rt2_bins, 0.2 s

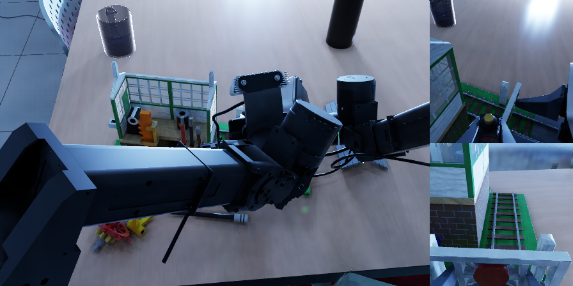R 510 -65 50, 19 97 -18, 98 -19 1, 49. L 445 -44 139, 93 16 -33, 17 -98 1, 14. Camera -55 22 601, 70 -2 -72, -3 -100 0

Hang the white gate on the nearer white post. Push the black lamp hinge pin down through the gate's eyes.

0 129 128 127 127 127 127 234 128 128 127 128 128 128 255
